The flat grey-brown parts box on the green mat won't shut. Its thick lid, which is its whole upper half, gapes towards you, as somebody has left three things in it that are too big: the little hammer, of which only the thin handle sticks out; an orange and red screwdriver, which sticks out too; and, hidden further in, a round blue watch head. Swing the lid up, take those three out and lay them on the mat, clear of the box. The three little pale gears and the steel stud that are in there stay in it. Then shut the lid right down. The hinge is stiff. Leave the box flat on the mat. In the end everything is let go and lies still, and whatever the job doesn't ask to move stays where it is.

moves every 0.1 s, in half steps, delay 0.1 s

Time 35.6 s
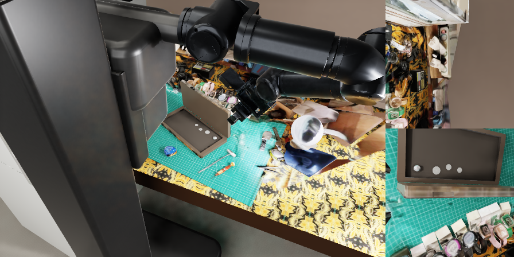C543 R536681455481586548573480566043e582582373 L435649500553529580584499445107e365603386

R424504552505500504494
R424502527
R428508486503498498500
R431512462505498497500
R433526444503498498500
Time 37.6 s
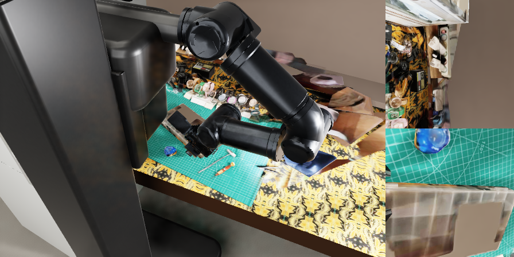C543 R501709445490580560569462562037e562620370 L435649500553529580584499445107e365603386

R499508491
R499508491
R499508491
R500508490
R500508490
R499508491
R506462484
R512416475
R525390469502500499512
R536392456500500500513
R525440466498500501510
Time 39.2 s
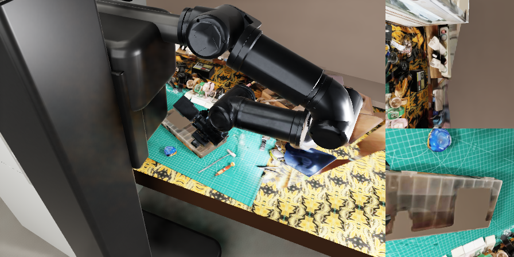C543 R507688437491580559569463562049e572604366 L435649500553529580584499445107e365603386

hold
hold
hold
hold
hold
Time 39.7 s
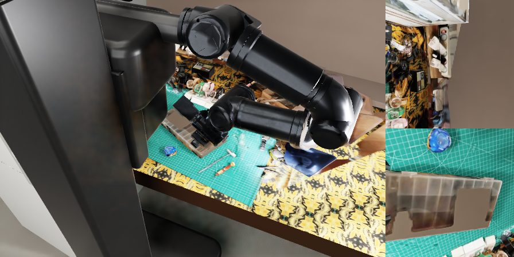C543 R506688437490580559569463562049e572604366 L435649500553529580584499445107e365603386

hold
hold
hold
hold
hold
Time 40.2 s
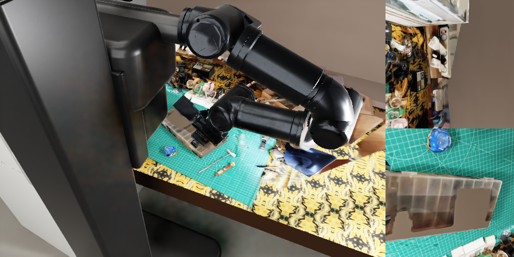C543 R506688437490580559569463562049e572604366 L435649500553529580584499445107e365603386

done
